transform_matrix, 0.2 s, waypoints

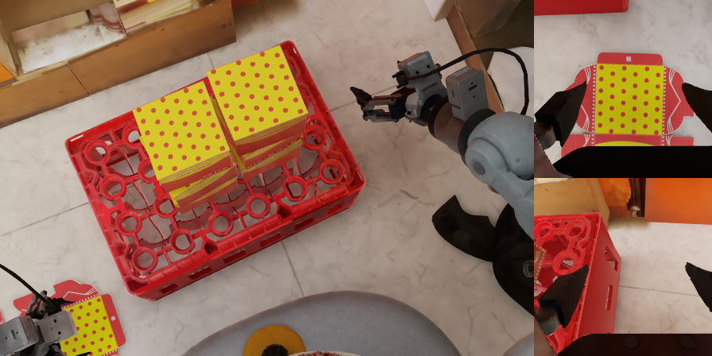R 464 -315 273, 72 22 -65, 17 -98 -14, 92. L 275 302 83, 1 -41 -91, -100 -3 0, 91. Camera 145 -1 1365, 20 -8 -98, -36 -93 0
right matrix: 0.670 0.167 0.724 0.464 0.008 -0.976 0.219 -0.315 0.743 -0.141 -0.655 0.273; gripper: 0.092
left matrix: 0.023 -1.000 0.012 0.275 -0.911 -0.026 -0.411 0.302 0.411 -0.002 -0.911 0.083; gripper: 0.091

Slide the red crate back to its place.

done
